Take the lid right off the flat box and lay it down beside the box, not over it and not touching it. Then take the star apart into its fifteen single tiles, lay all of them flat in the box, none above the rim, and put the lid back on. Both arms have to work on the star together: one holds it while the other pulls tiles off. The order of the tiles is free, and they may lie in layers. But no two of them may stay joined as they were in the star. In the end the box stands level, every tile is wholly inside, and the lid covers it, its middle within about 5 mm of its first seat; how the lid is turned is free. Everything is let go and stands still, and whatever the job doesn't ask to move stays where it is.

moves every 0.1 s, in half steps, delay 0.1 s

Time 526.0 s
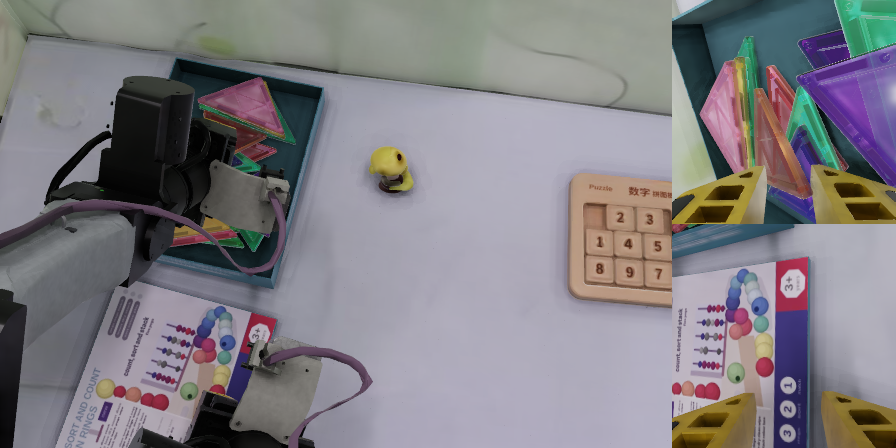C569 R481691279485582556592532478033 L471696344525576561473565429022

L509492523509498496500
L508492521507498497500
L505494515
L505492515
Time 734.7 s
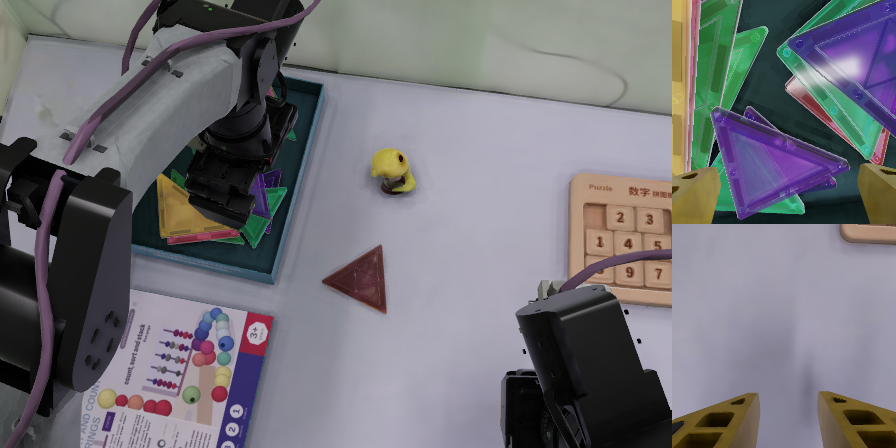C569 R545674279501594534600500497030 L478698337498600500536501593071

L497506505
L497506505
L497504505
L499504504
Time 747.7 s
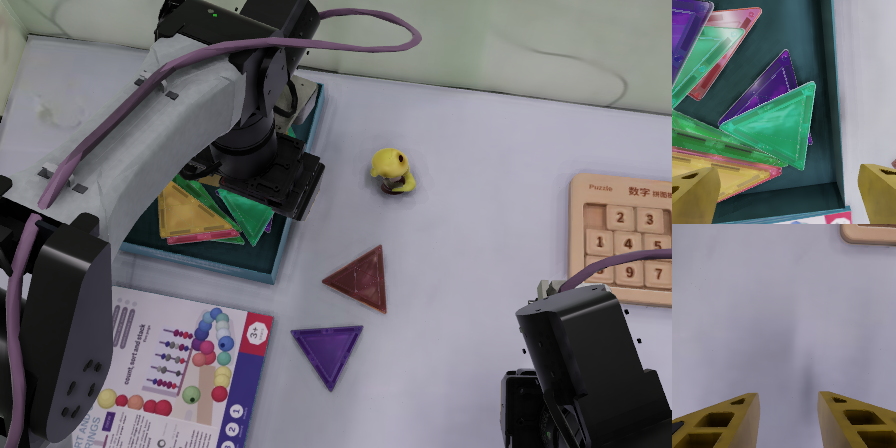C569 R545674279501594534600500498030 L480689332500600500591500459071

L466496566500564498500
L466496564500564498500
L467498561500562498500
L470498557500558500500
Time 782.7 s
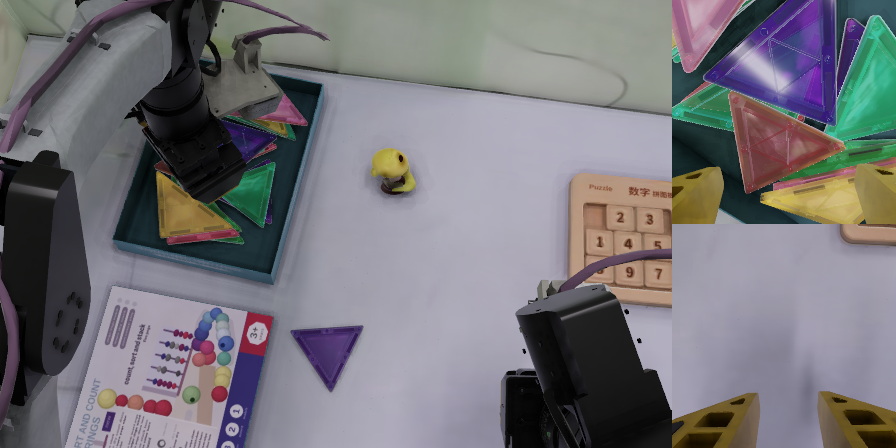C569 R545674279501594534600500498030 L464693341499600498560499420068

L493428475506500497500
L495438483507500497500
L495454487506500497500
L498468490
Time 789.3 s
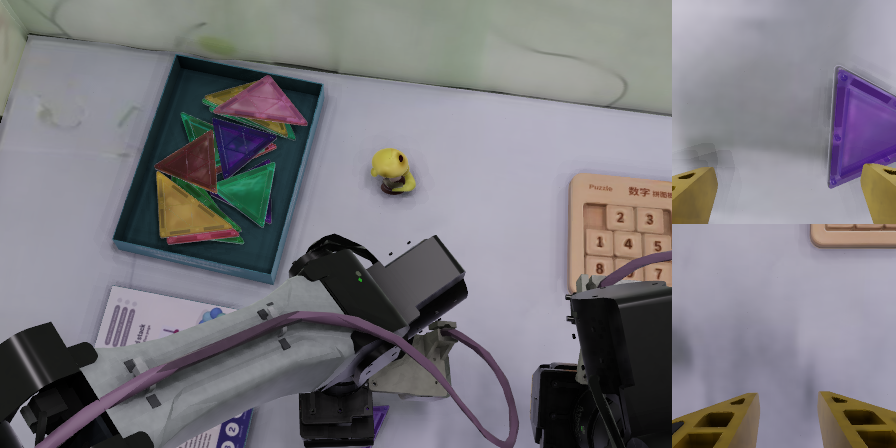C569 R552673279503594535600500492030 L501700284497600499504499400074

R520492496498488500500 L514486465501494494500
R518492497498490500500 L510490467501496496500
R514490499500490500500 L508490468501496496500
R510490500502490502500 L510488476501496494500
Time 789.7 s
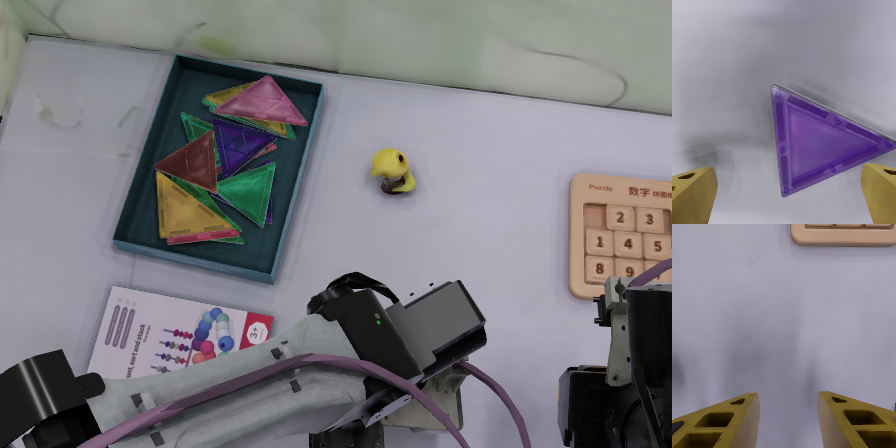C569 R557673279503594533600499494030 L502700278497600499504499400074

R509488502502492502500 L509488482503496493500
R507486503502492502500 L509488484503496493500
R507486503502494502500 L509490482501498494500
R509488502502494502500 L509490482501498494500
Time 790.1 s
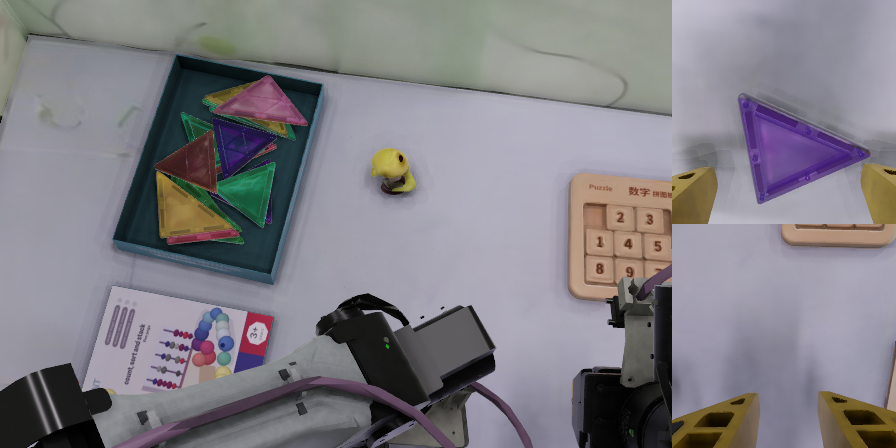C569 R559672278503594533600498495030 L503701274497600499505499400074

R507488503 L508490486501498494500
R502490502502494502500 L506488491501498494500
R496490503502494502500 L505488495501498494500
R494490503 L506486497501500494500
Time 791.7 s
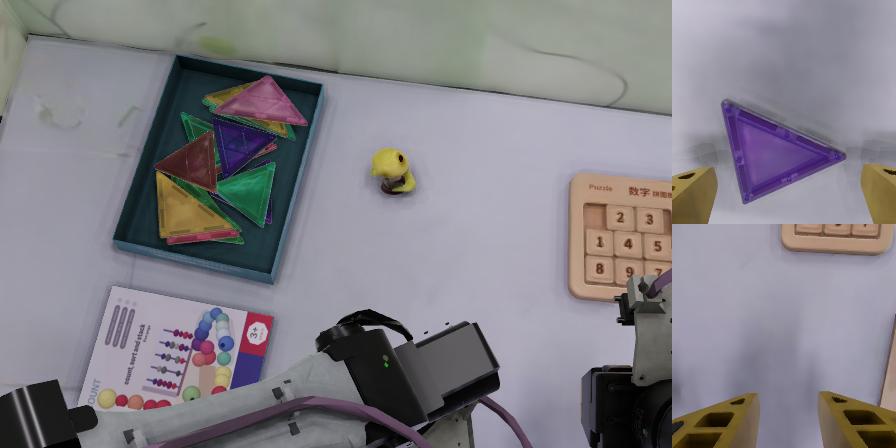C569 R560671279502594534600499498030 L505699273500600500506500400074

L500512500
L500512500
L500514502
L500516500
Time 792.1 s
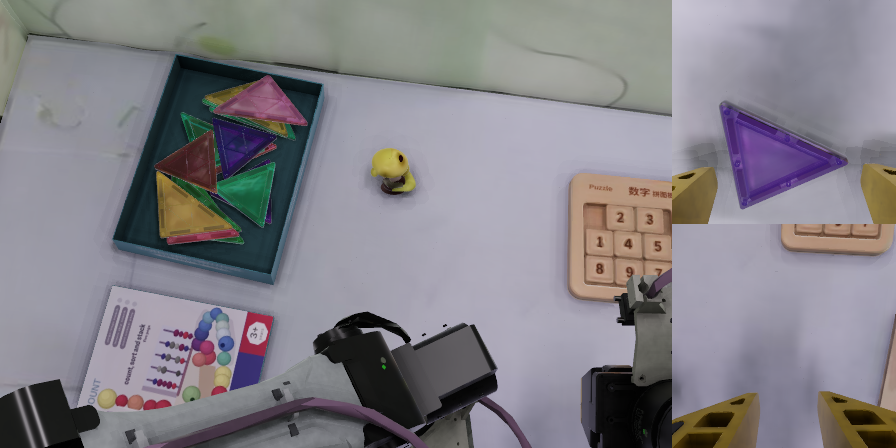C569 R560671279502594534600499498030 L505700273500600500507500400074

L500516500
L500514500
L498514500
L498512500
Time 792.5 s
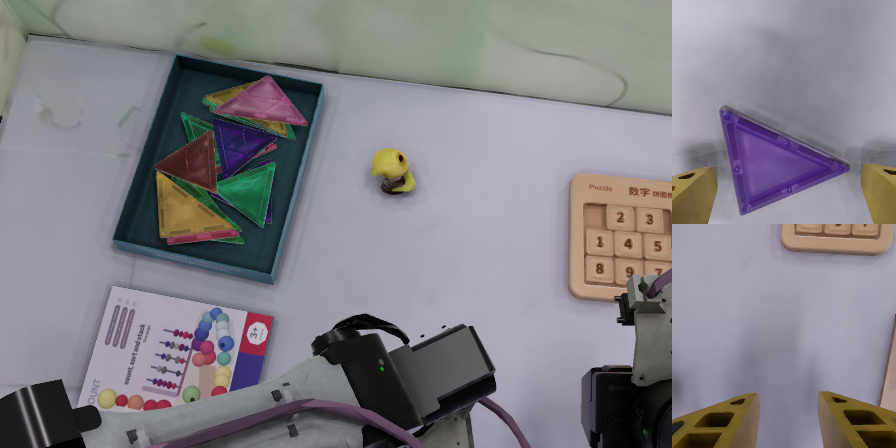C569 R560671279502594534600499498030 L505701273501600501508500400074

L496512499
L496512499
L496512499
L496512499
L498508500
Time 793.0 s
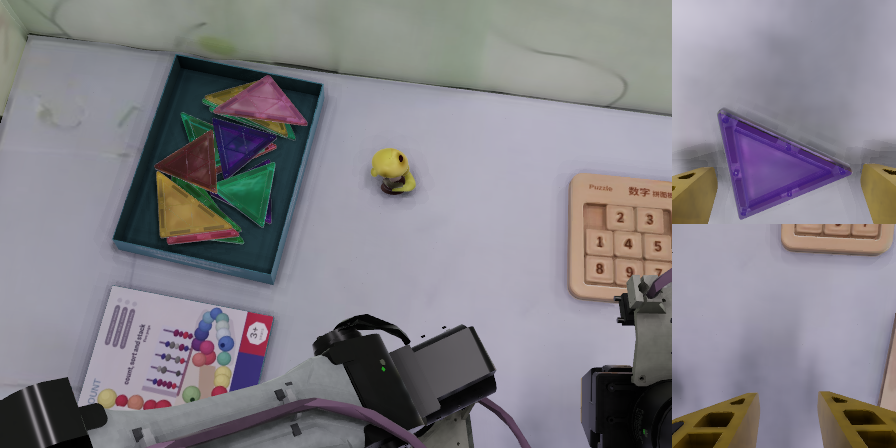C569 R560671279502594534600499498030 L505702273501600500508500400074

hold
hold
hold
hold
L500500500500500500480
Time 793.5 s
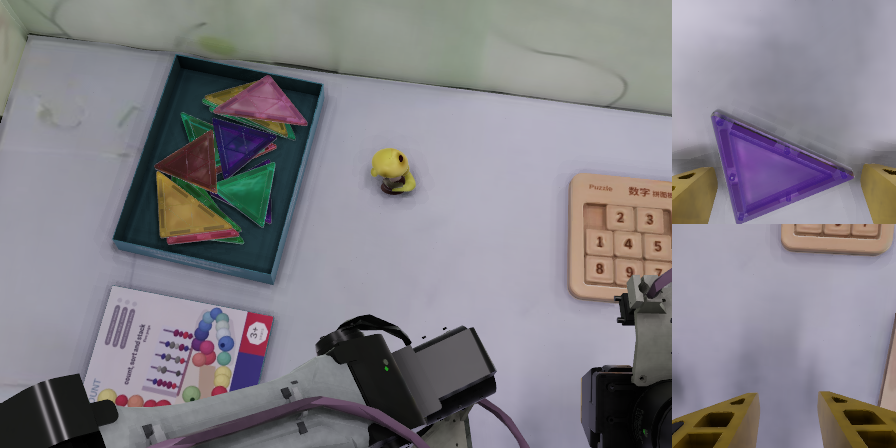C569 R560671279502594534600499498030 L505703273500600500508500400074

L500500502500500500480
L500500500500500500490
L500500500500500500494
L500500500500500500494
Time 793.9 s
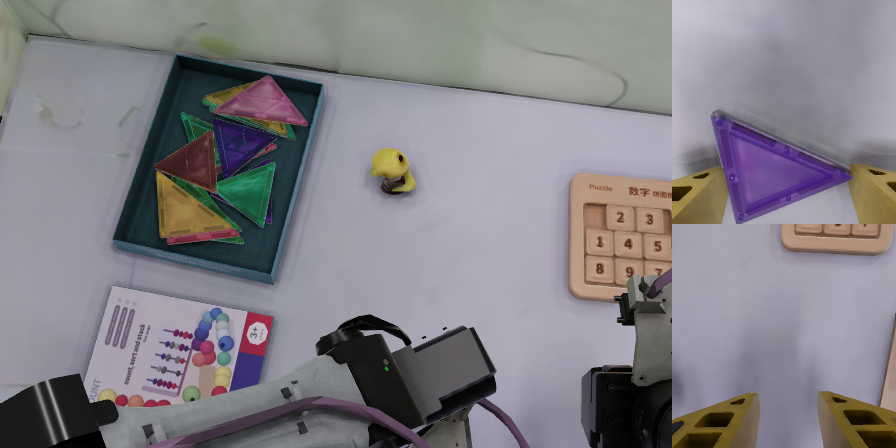C569 R560671279502594534600499498030 L505703273500600500508500400061

L500500500500500500494
L500500500500500500504
hold
L500484502
L499470504
L495444515
L493420526
L483416548
L472420565
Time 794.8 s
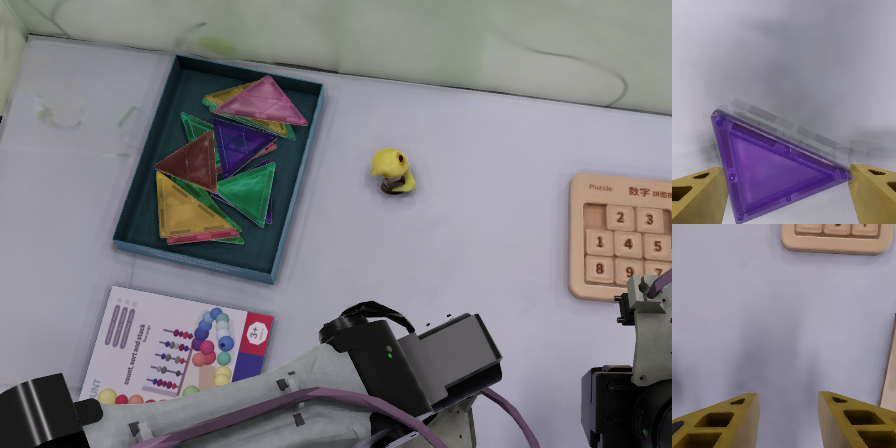C569 R560671279502594534600499498030 L505696276500600500509500400061

L462434566
L458452567500506502500
L458462569500508500500
L460468575502510500500
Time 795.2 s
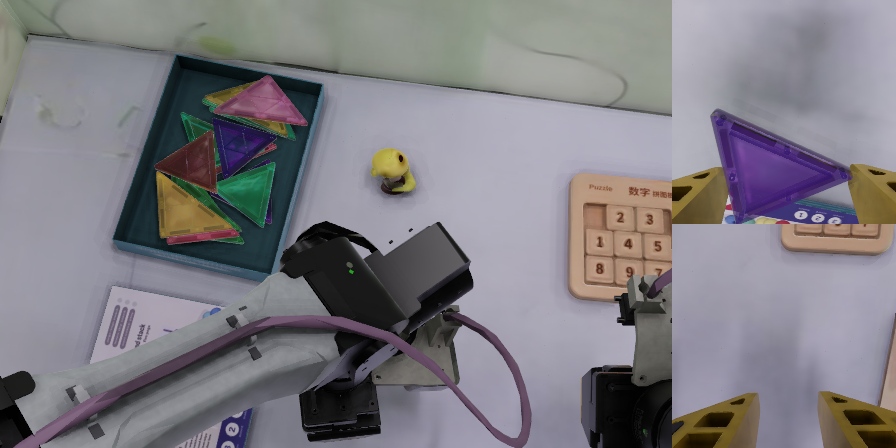C569 R560671279502594534600499498030 L499689288500600500512500401061

L461478581502510500500
L463486581500510500500
L463494581498510502500
L461498581500510502500
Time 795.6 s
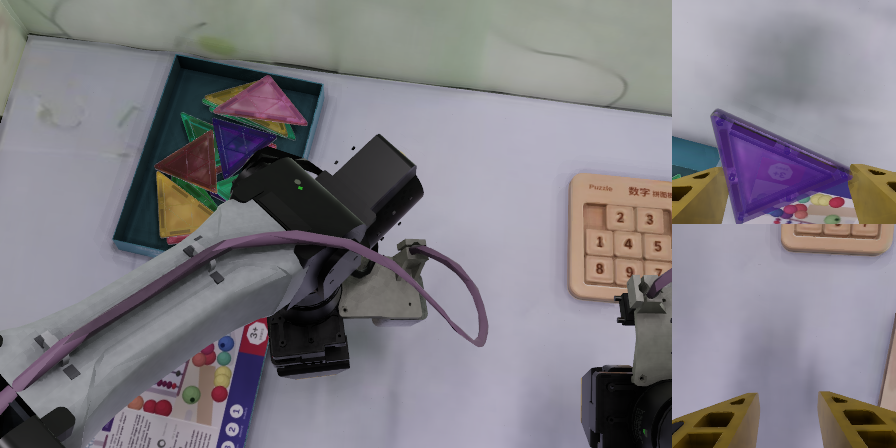C569 R560671279502594534600499498030 L493687301500600500512500401061

L463498583500510500500
L463500581500510500500
L463502583500510500500
L466504576500510500500
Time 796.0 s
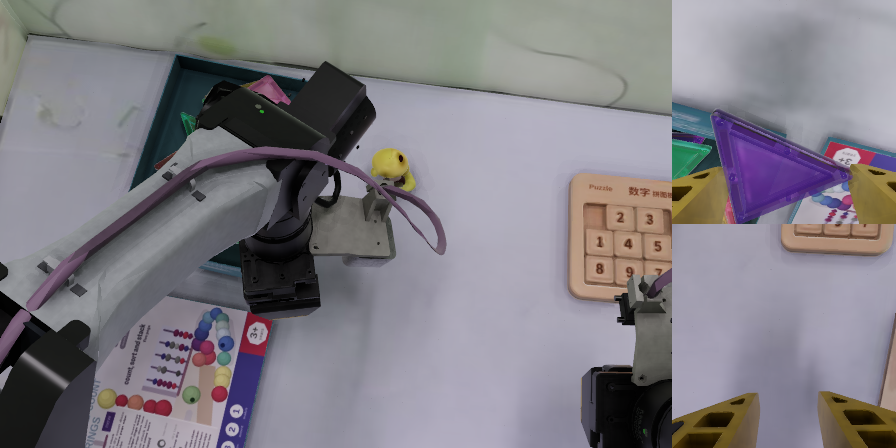C569 R560671279502594534600499498030 L487689315500600500512499401061

L468504567500510500500
L478500543500510500500
L482500534500508500500
L486500531500508500500
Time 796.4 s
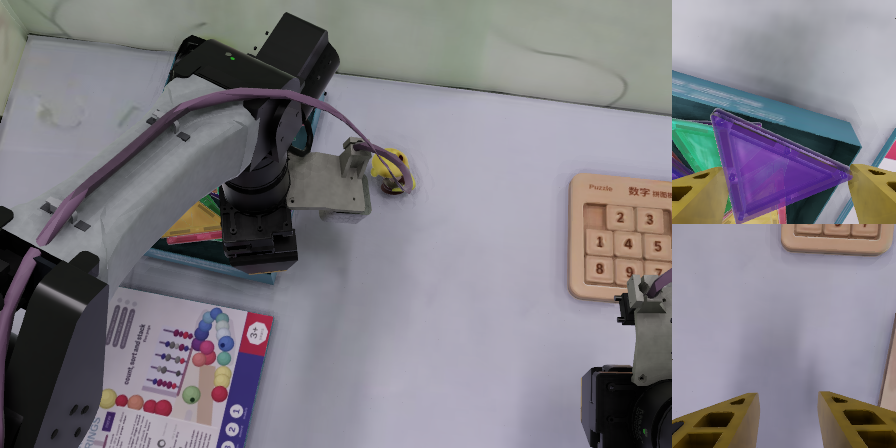C569 R560671279502594534600499498030 L483691323500600499510499401061

L484502534
L484502532
L487500525
L490502522
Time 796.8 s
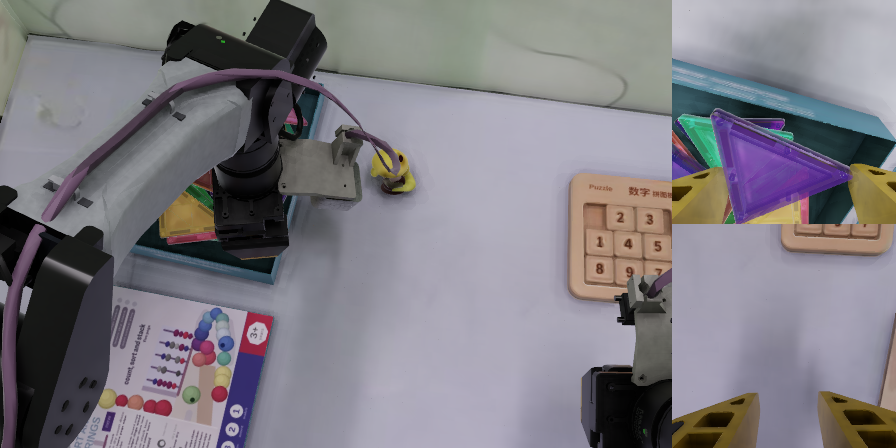C569 R560671279502594534600499498030 L481692327500600499509499400061

L491504518
L491506518
L492508520
L494504520
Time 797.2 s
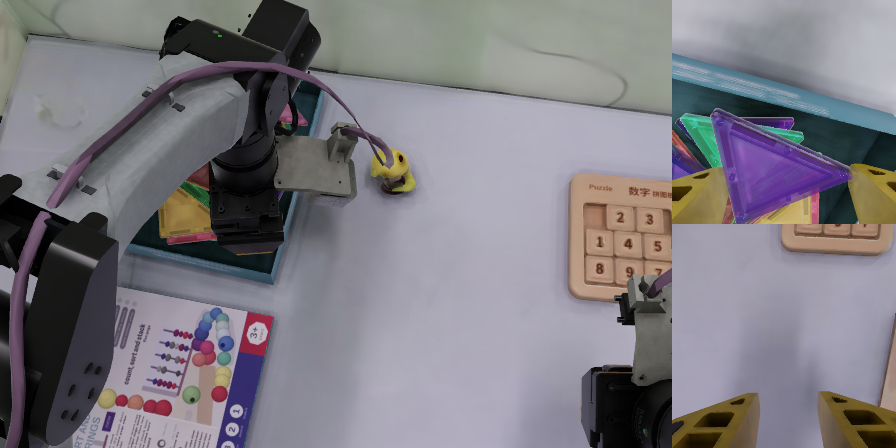C569 R560671279502594534600499498030 L480694328499600497508497400061

L495498517
L497496515
L498494513
L498494513
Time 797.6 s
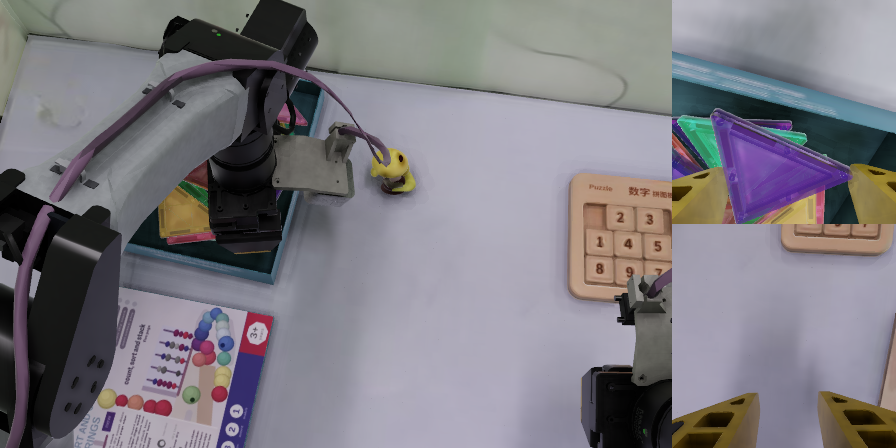C569 R560671279502594534600499498030 L480695329500600497508497400061

L496494513
L498496509
L497498505
hold
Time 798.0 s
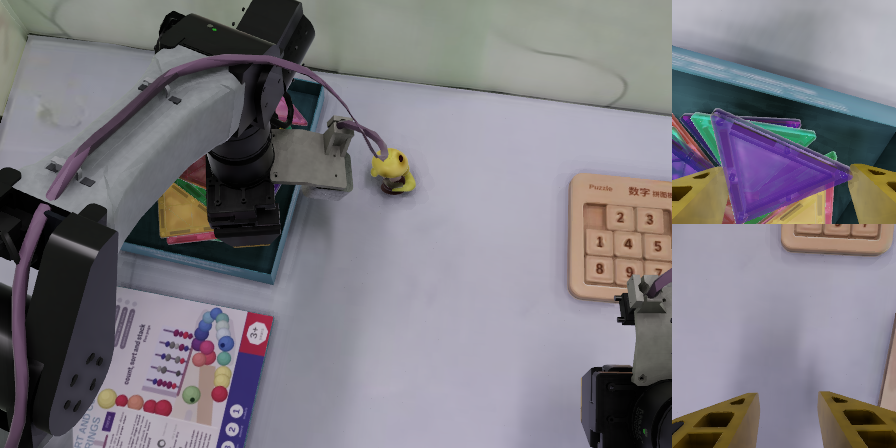C569 R560671279502594534600499498030 L479694330500600499508499400061

hold
hold
L498504502
L495510505
L497514505
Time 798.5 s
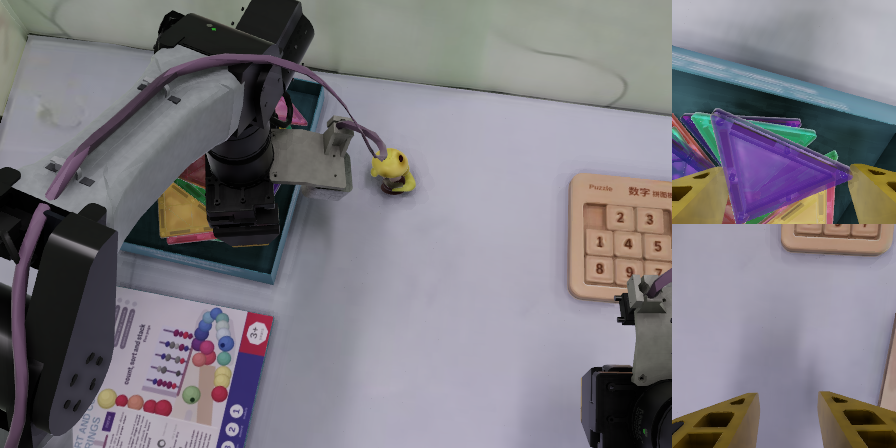C569 R560671279502594534600499498030 L479694330500600499507499400061

L497518505
L502516502
L504516499
L504518499
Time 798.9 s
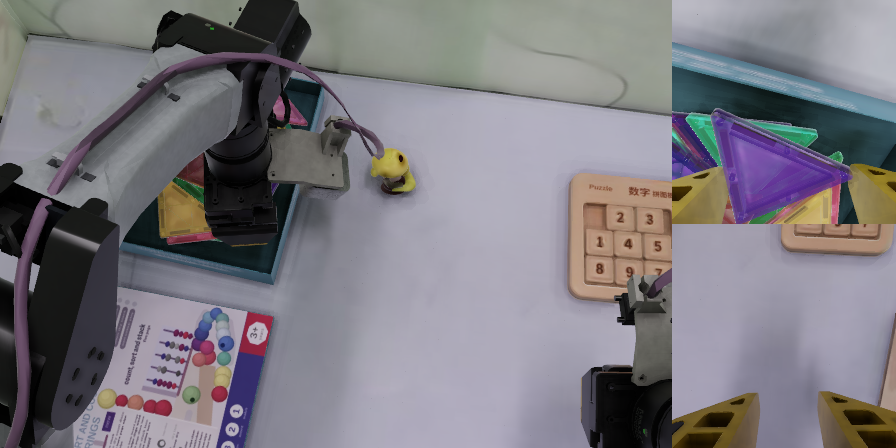C569 R560671279502594534600499498030 L479695331500600498507498400061

L504520499
L504522497
L504526497
L501526496
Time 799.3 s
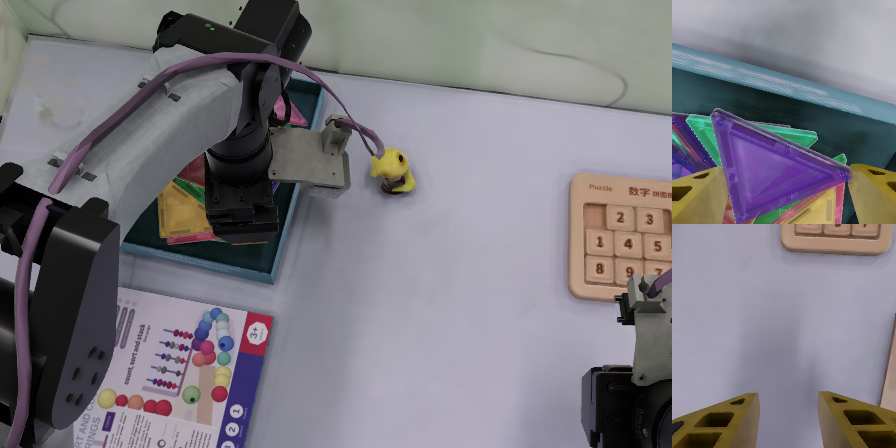C569 R560671279502594534600499498030 L479696331500600499507499400061

L500500500
L500500500
hold
hold
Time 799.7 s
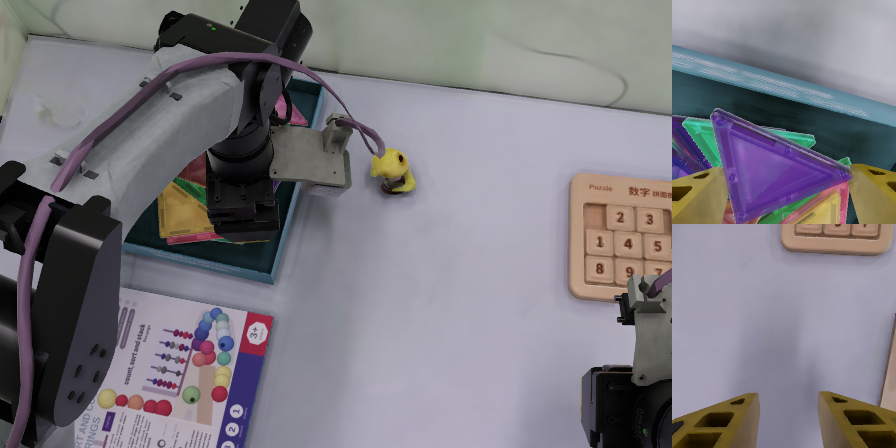C569 R560671279502594534600499498030 L479696332501600500507500400061

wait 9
L500502498
L499504496
L499504494
L498506492
L498506492
L498506492
L498506492
L498506492
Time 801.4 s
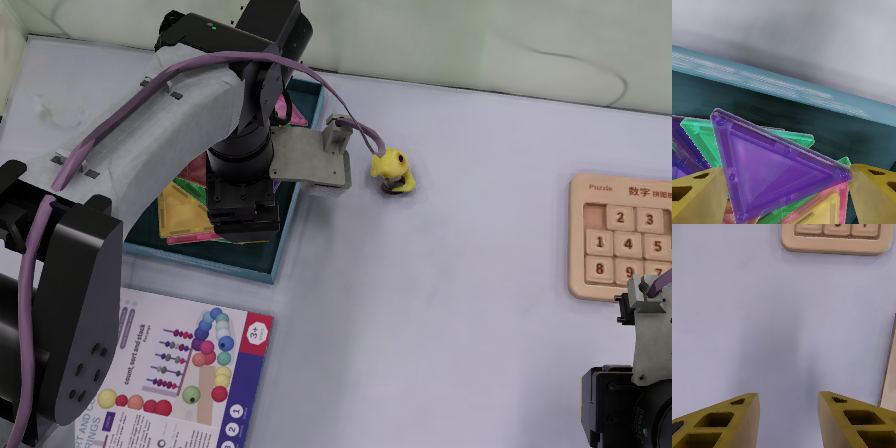C569 R560671279502594534600499498030 L479696332500600499507499400061

L499504494
hold
L502496500
L502494500
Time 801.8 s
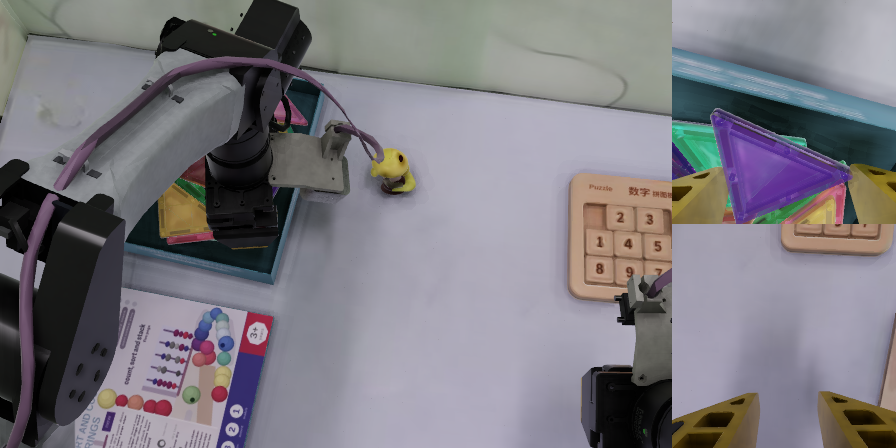C569 R560671279502594534600499498030 L479697331500600498507498400061

L502494498
L502494498
L502494498
L500494500
L500494500
L500494502
L502494502
L500494502
L500496502
L500496502
L502496502
L502496502
L500496502
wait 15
L500502500
L500504500
L500506500
L500508500
L500508498
L500508498
L500508498
L500508498
L500508498
L500508498
L497508496
L499506496
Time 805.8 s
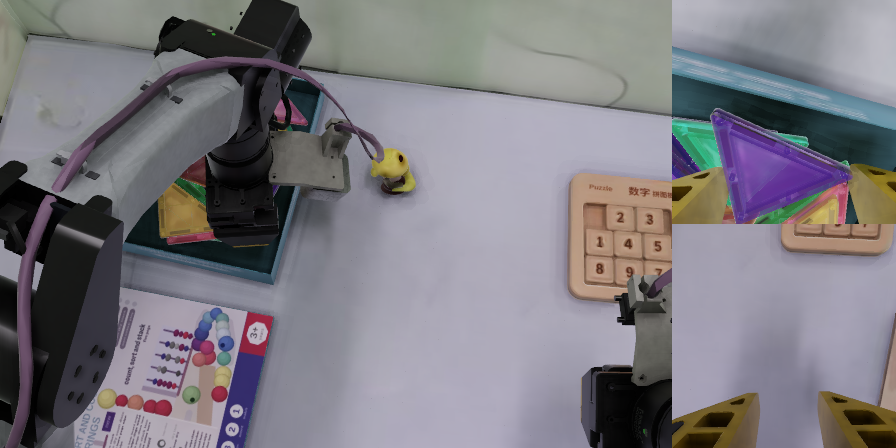C569 R560671279502594534600499498030 L479697331500600499507499400061

L499506496
L499504496
L497504496
L497504496
L497504496
L499502496
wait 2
L501502504
L503504507
L504506509
L506508511
L507508513
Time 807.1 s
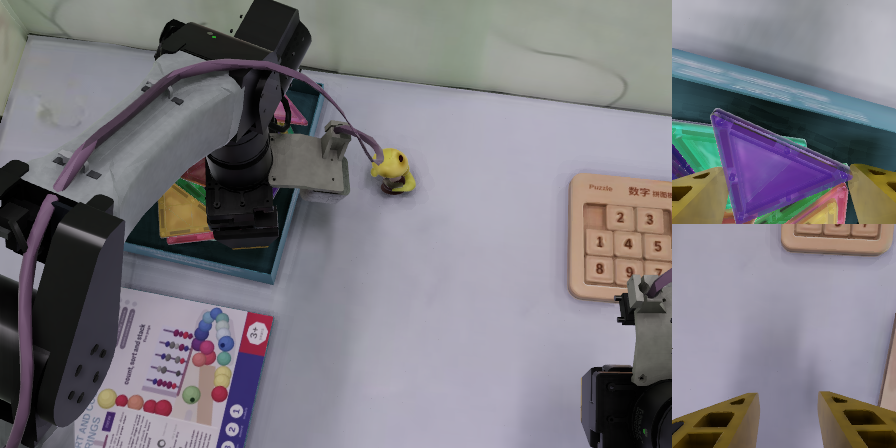C569 R560671279502594534600499498030 L479698331500600499507499400061

L507504513
L505500513
L505498513
L504500511
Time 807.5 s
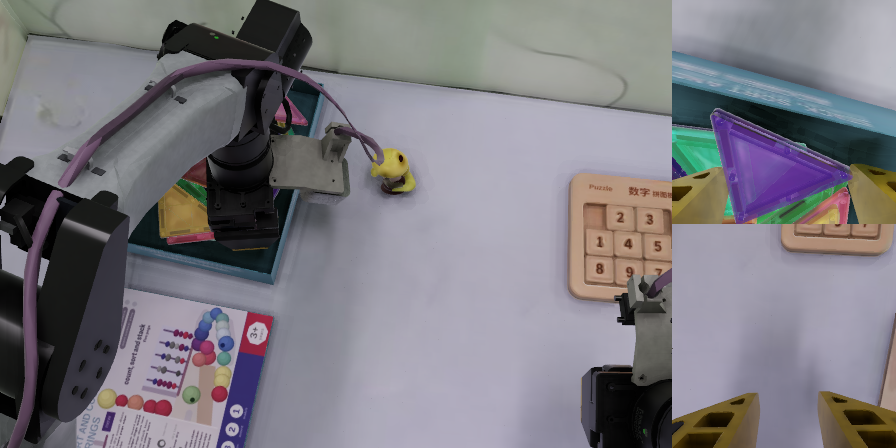C569 R560671279502594534600499498030 L479699331500600498507498400061

L506500511
L504500509
L503500506
hold
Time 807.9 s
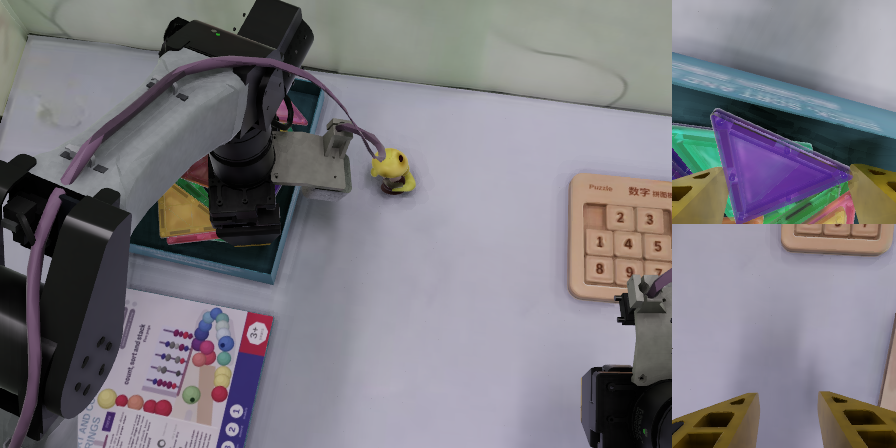C569 R560671279502594534600499498030 L479699332500600499507499400061

hold
hold
L500490500
L500480500
L500458500
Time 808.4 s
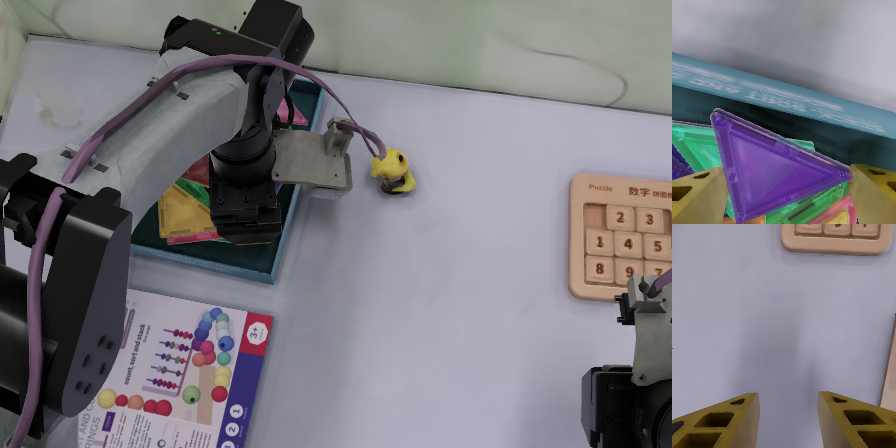C569 R560671279502594534600499498030 L479698333500600499507499400061

L500440498
L497428494502488500500
L496420491500476500500
L499428515500462500500
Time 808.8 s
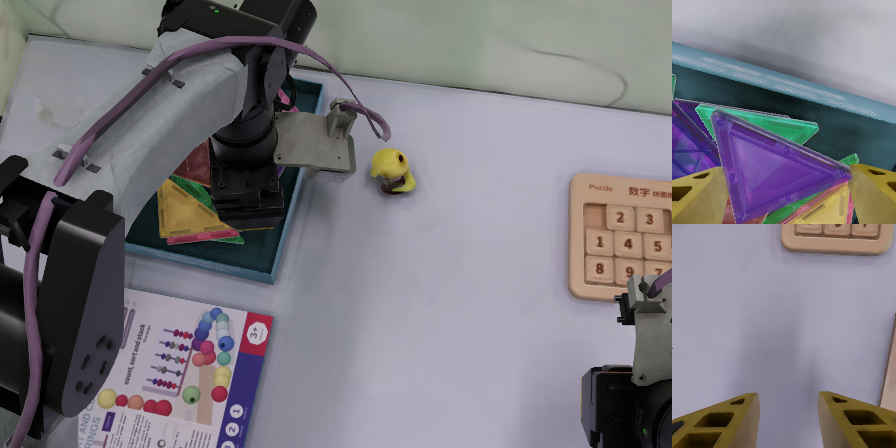C569 R560671279502594534600499498030 L480693334501600500510500400061

L503436546500452500500
L501460538500416500500
L492498510492382500500
L481516477484356501500
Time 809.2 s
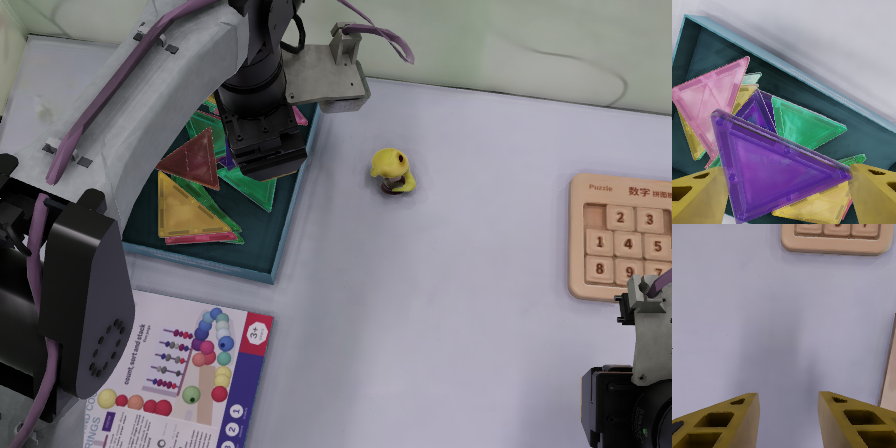C569 R560671279502594534600499498030 L483682343503600506536504407061

L484512479486344501500
L487510486490336500500
L490510490494332499500
L491506494496332499500
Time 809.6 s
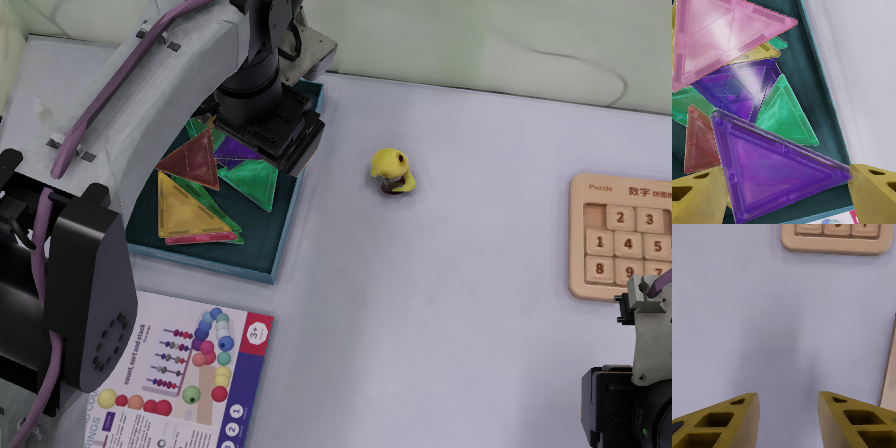C569 R560671279502594534600499498030 L482683340500600501593500463061

L491504494496330499500
L491506496496330499500
L489506494496330499500
L489516496496358501500
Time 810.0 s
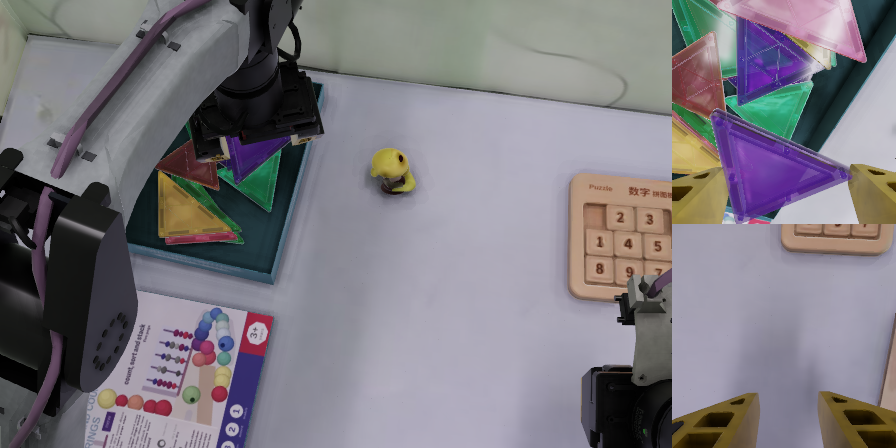C569 R560671279502594534600499498030 L482683340501600501591499541061

L489528496496388501500
L489540494496416503500
L489546494496434503500
L489540496498456502500
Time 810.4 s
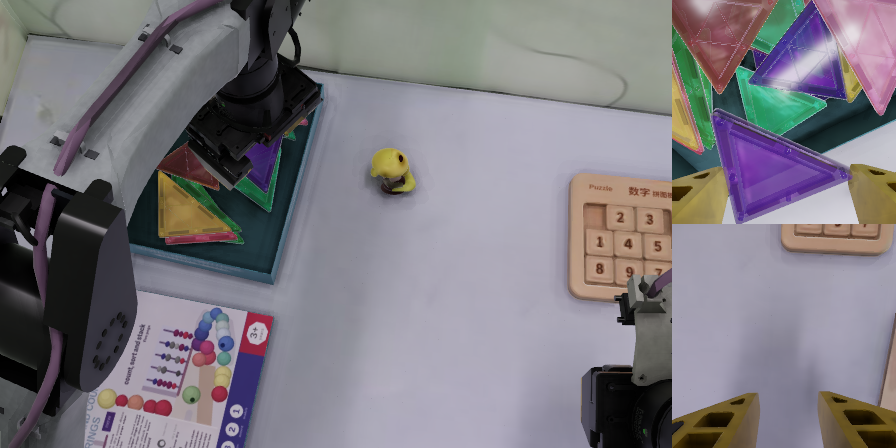C569 R560671279502594534600499498030 L482686340501600501565499576061

L489532498498474502500
L489522498498486502500
L489516498499492504500
L487514494497494505500
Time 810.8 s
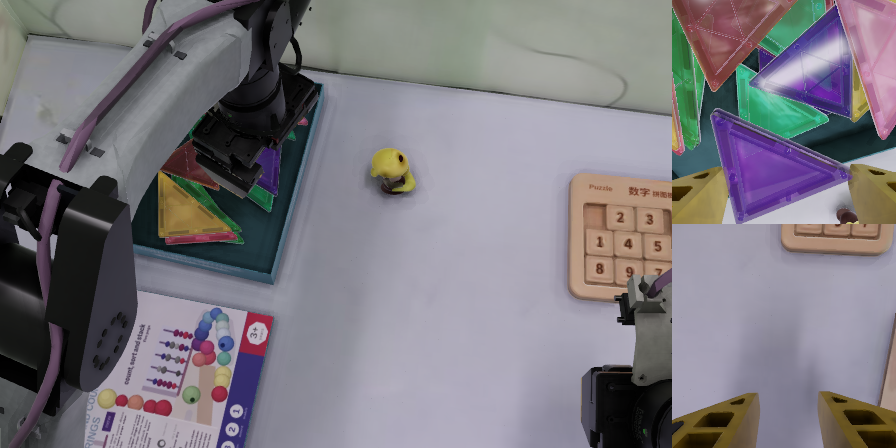C569 R560671279502594534600499498030 L483689341502600502554497584061

L486514492495496505500
L486514491495498505500
L486514491495498505500
L486512491495498505500
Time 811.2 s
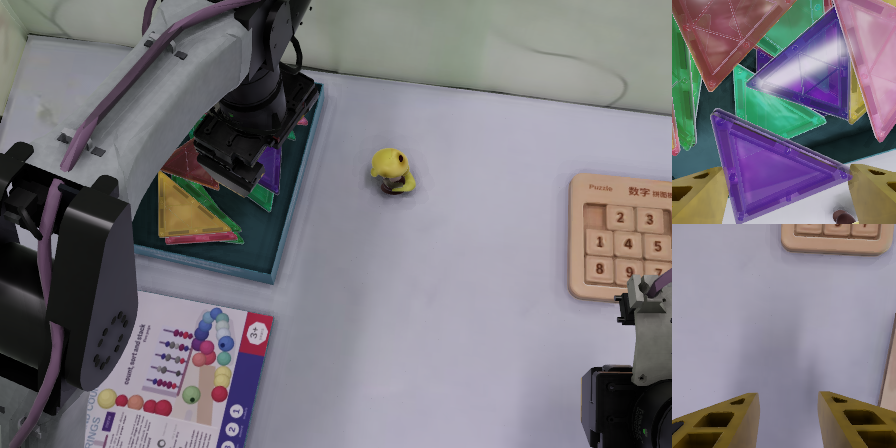C569 R560671279502594534600499498030 L482689340501600502553498585061

L489508494
L491504498
L493502497
L495500497
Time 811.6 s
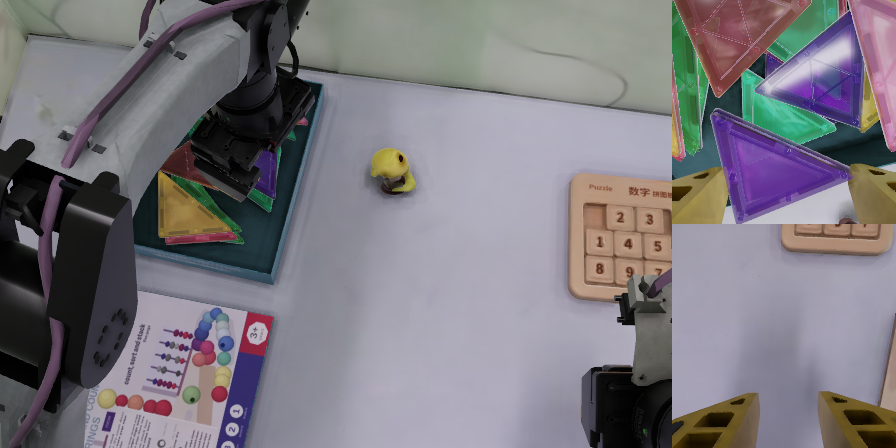C569 R560671279502594534600499498030 L482690340501600501552499585061

L495500497
hold
hold
hold
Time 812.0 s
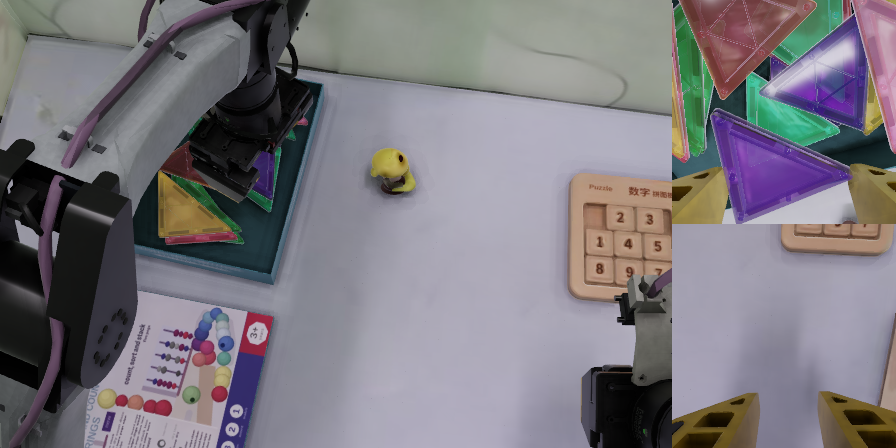C569 R560671279502594534600499498030 L481690340499600500552500585061

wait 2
L500506502500496500500
L499512504500492500500
L497516507502488500500
L496518511502486500500
L499514515504486497500
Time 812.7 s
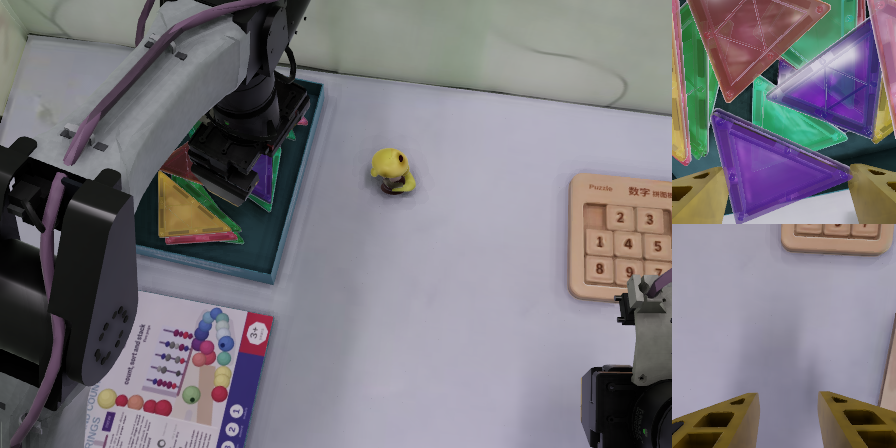C569 R560671279502594534600499498030 L480692339499600499549502587061

L503514516504490497500
L504514511504494497500
L506516509
L505518507
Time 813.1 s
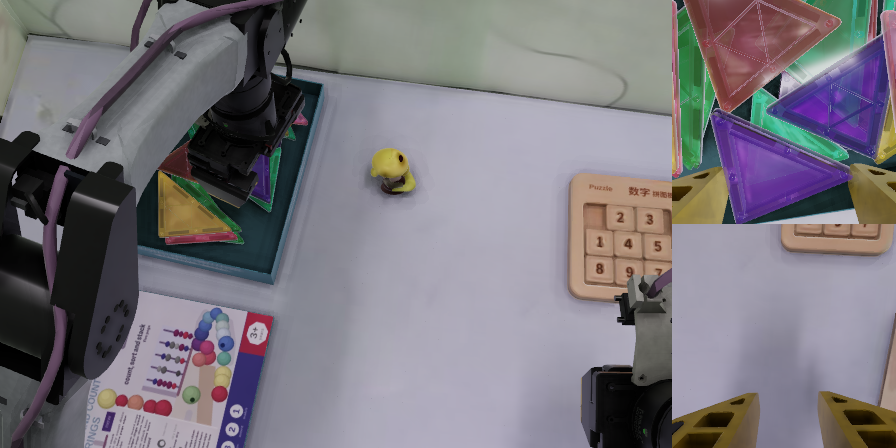C569 R560671279502594534600499498030 L479694340499600499545502589061

L508512509
L508506509
L508500511
L506500509
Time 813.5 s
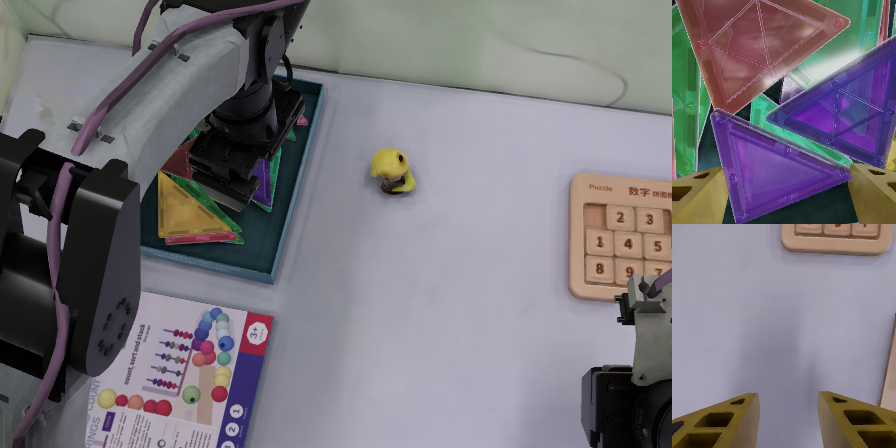C569 R560671279502594534600499498030 L479696340498600498545502589061

L506500509
L505500507
L505500507
L505500507
L505500505
L505500503
L504500501
hold
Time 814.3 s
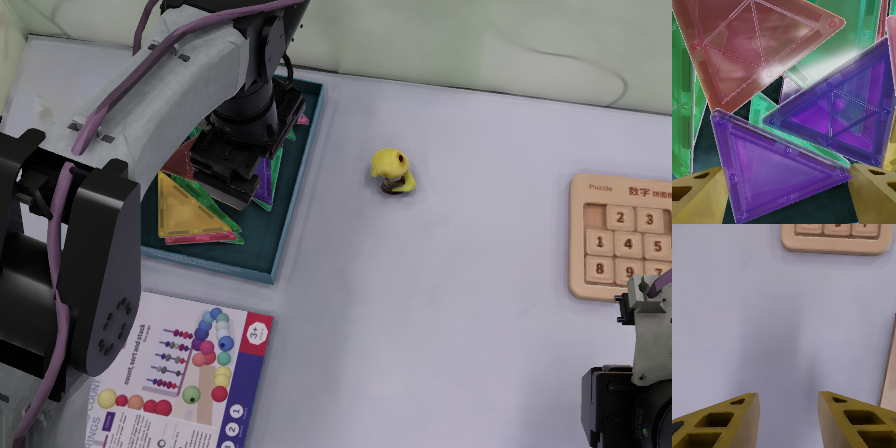C569 R560671279502594534600499498030 L480696341499600499544501590061

hold
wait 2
L499488484500506500500
L494478469500512500500
L490468449502528500500
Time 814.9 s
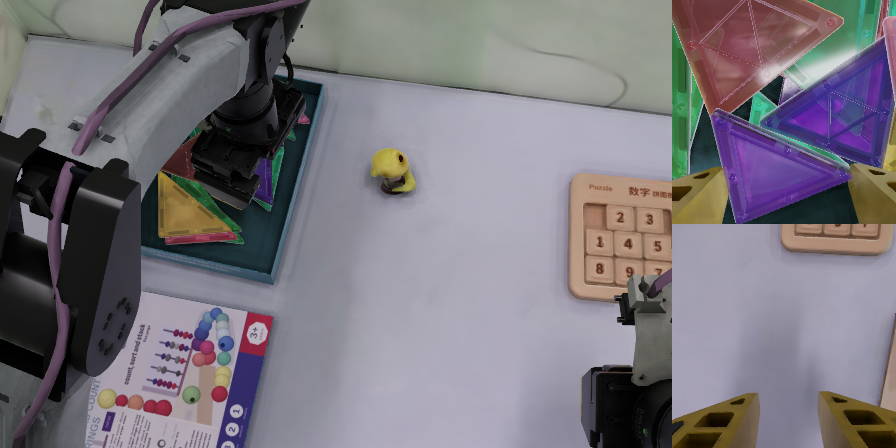C569 R560671279502594534600499498030 L479698340499600498545502589061

L488448439504542499500
L492440449509554496500
L496444460509560496500
L501462475507586497500
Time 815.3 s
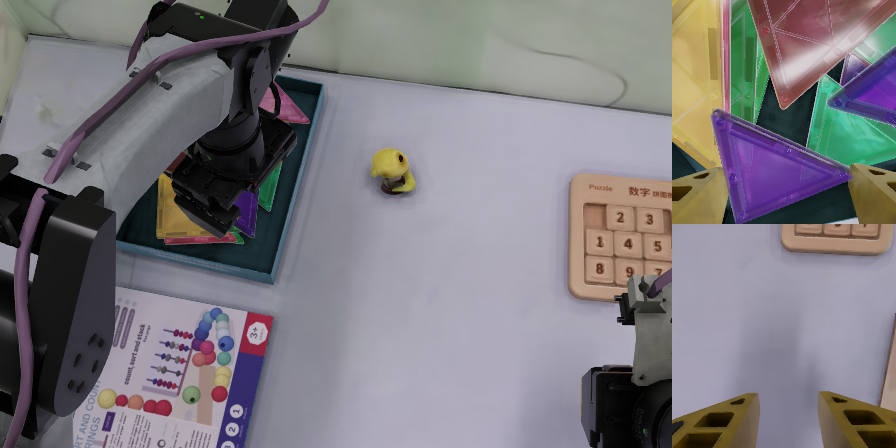C569 R560671279502594534600499498030 L477695331498600498558503581061

L502474487506612497500
L503478495506634497500
L504478497506644497500
L506476497506650497500
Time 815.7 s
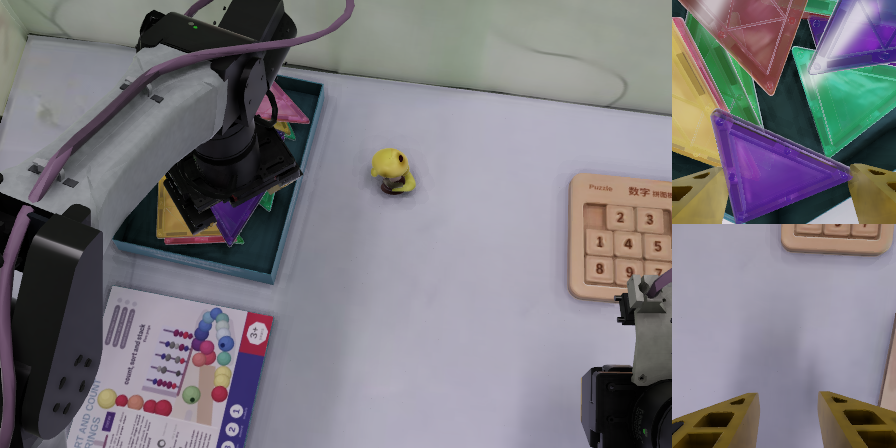C569 R560671279502594534600499498030 L476694329499600498593501537061

L506476497506652497500
L506476497506654497500
L504476497506654497500
L504476497504654499500
